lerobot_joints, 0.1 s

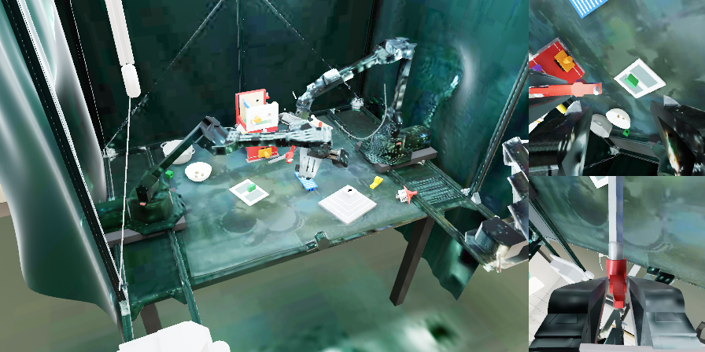R joints -10 0 24 50 43 56, -42 -22 193, -44 55 -71, -24 -84 -49, 14. L joints -30 43 -51 34 114 8, -151 6 214, 59 0 -80, -70 49 -52, 53. Camera -1021 484 936, 73 -30 -62, -38 -93 0
{"right_j1.pos": -9.6, "right_j2.pos": -0.1, "right_j3.pos": 23.8, "right_j4.pos": 49.9, "right_j5.pos": 43.1, "right_j6.pos": 56.5, "right_grip.pos": 25, "left_j1.pos": -29.8, "left_j2.pos": 43.3, "left_j3.pos": -51.2, "left_j4.pos": 33.8, "left_j5.pos": 114.2, "left_j6.pos": 8.0, "left_grip.pos": 96}

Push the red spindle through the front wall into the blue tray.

{"right_j1.pos": -8.7, "right_j2.pos": 0.8, "right_j3.pos": 25.0, "right_j4.pos": 53.2, "right_j5.pos": 41.8, "right_j6.pos": 53.7, "right_grip.pos": 0, "left_j1.pos": -30.3, "left_j2.pos": 40.6, "left_j3.pos": -47.6, "left_j4.pos": 34.6, "left_j5.pos": 113.0, "left_j6.pos": 9.4, "left_grip.pos": 99}
